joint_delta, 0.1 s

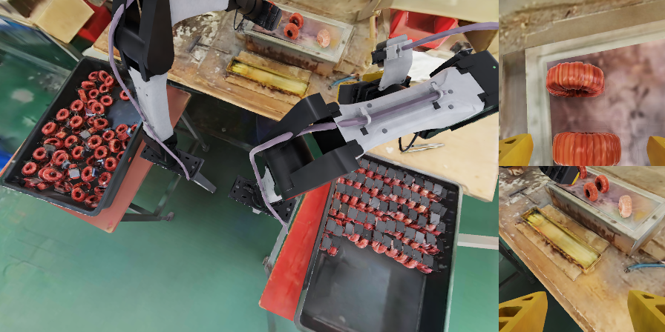R joints -46 91 88 -89 -59 -91, 290 -260 267, 60 62 -51, 71 -70 -2, 54. L joints -12 115 93 -23 0 0, 540 60 148, 70 -14 -70, -21 -98 -1, 76. Camera -77 -168 654, 23 12 -96, 41 -91 -1

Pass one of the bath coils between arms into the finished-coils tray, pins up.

R500500500500500500499 L499443494434503496501
